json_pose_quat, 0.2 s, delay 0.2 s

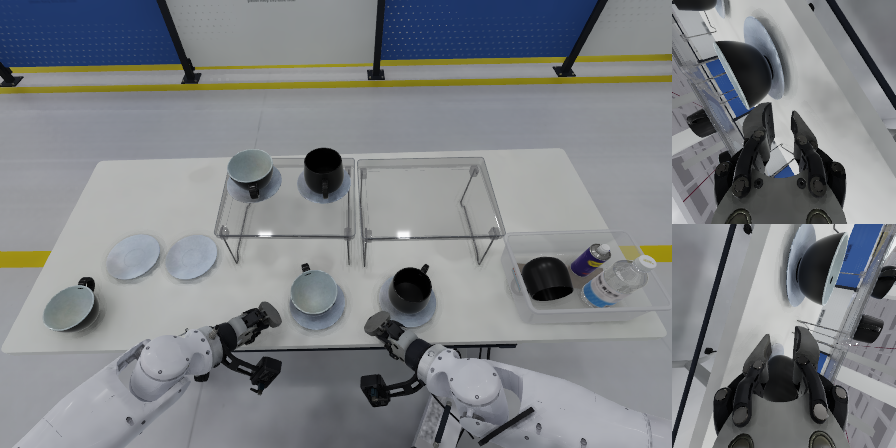R 398 -40 50, 62 58 -53, 38 36 85, 29. L 425 182 44, 55 -61 -57, -29 51 -81, 22. Camera 157 31 780, 57 1 -82, -1 -100 -2
{"right": {"position": [0.398, -0.040, 0.050], "rotation": [0.194, 0.347, 0.803, 0.445], "gripper": 0.029}, "left": {"position": [0.425, 0.182, 0.044], "rotation": [0.192, -0.264, 0.847, -0.421], "gripper": 0.022}}

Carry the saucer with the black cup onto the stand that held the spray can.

{"right": {"position": [0.411, -0.021, 0.046], "rotation": [0.197, 0.312, 0.825, 0.427], "gripper": 0.022}}
